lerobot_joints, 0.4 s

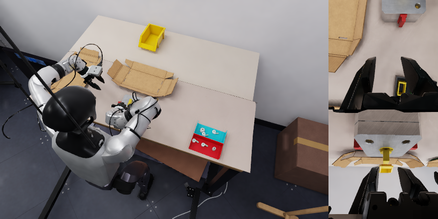R joints -100 -29 117 -37 -66 43 80, 268 8 88, 80 14 -58, -17 99 1, 32. L joints -92 71 -101 27 -54 0 -66, 319 180 94, 7 -54 -84, -99 -14 0, 41. Camera -145 -360 937, 46 19 -86, 38 -92 0
{"right_j1.pos": -100.1, "right_j2.pos": -28.9, "right_j3.pos": 117.0, "right_j4.pos": -37.1, "right_j5.pos": -66.0, "right_j6.pos": 43.2, "right_j7.pos": 80.0, "right_grip.pos": 39, "left_j1.pos": -91.6, "left_j2.pos": 71.2, "left_j3.pos": -100.8, "left_j4.pos": 26.8, "left_j5.pos": -53.7, "left_j6.pos": 0.5, "left_j7.pos": -66.5, "left_grip.pos": 50}

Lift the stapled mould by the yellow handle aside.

{"right_j1.pos": -97.2, "right_j2.pos": -28.5, "right_j3.pos": 118.0, "right_j4.pos": -25.0, "right_j5.pos": -61.0, "right_j6.pos": 36.9, "right_j7.pos": 66.7, "right_grip.pos": 38, "left_j1.pos": -91.6, "left_j2.pos": 71.2, "left_j3.pos": -100.8, "left_j4.pos": 26.8, "left_j5.pos": -53.7, "left_j6.pos": 0.5, "left_j7.pos": -66.5, "left_grip.pos": 51}
